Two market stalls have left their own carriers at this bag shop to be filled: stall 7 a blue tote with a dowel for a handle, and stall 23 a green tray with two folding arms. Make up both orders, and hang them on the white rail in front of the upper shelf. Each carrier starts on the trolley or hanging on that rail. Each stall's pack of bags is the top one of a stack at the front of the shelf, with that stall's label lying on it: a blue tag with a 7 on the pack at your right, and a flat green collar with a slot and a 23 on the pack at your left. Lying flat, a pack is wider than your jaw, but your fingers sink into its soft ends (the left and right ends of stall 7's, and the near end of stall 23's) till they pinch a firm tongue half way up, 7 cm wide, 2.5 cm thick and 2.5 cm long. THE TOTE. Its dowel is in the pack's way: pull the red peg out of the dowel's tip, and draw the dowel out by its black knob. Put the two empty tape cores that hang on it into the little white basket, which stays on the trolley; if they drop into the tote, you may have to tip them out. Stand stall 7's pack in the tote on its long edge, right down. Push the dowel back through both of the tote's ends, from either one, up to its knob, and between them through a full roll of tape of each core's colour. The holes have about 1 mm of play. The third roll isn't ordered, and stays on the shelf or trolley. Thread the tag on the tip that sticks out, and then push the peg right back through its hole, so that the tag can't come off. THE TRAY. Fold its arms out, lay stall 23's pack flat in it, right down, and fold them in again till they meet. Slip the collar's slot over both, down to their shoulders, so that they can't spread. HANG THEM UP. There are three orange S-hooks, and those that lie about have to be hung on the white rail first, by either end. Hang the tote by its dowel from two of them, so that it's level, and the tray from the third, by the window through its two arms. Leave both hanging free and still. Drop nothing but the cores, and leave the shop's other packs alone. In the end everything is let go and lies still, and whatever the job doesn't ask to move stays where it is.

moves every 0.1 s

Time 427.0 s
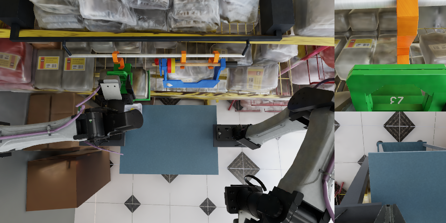C583 R548643198491598483400491502000 L454641297498523597600501502064

L507505504496503498490
L508506504496504498490
L509506504496505497490
L510506504496505497490
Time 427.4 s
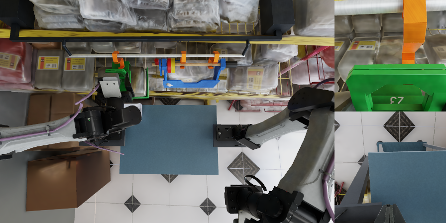C583 R548643198491598483400491502000 L453641299496523597600503503064

L512506503496505496490
L513506503496506496490
L513506503496506495490
L513506504496506495490
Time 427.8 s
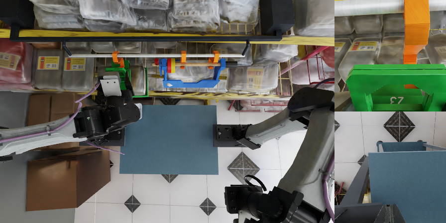C583 R548643198491598483400491502000 L453642300495523597600504504064

L513505504496506495490
L514505504496506495490
L514505504496506494490
L515505504496506494490
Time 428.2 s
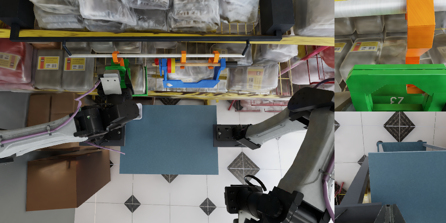C583 R548643198491598483400491502000 L453642301494523597600505505064

L515505504496507494490
L515505504496507494490
L516506504496507494490
L516505504497507493490
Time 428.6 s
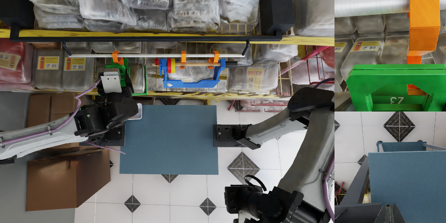C583 R548643198491598483400491502000 L452643303493523597600506505064

L516505505497508493490
L517505505497508493490
L517504505497508493490
L518502505498508492490
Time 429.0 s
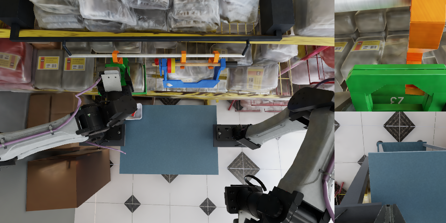C583 R548643198491598483400491502000 L452644304493524597600507506064

L518503505498508491490
L518504505498508492490
L519504505498508492490
L520504505498509492490
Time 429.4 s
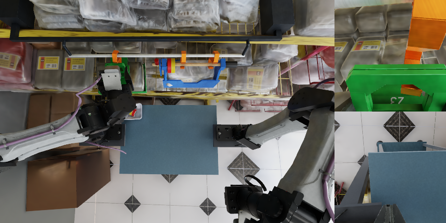C583 R548643198491598483400491502000 L452645305492524597600507506064

L520504505498509492490
L520505505498509492490
L520505505498509492490
L520504504498509491490
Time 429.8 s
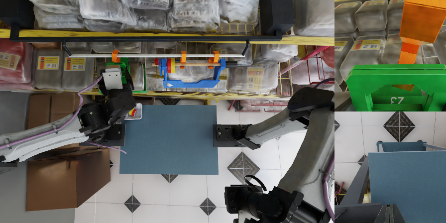C583 R548643198491598483400491502000 L452646306492524597600507507064

L520502503498509491490
L519501502498509492490
L519501502498509492490
L519501502498509492490
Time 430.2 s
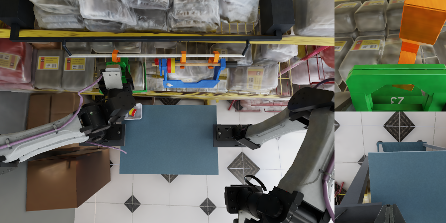C583 R548643198491598483400491502000 L452646306492524597600507506064

L519501502498509492490
L518501501498508492490
L516500501498507493490
L513500501499505494490
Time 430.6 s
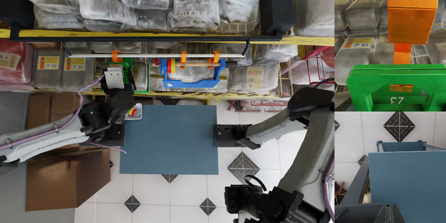C583 R548643198491598483400491502000 L455647307498526597600504501064

L509499500499504495490
L505498500500502497490
L502498500
hold
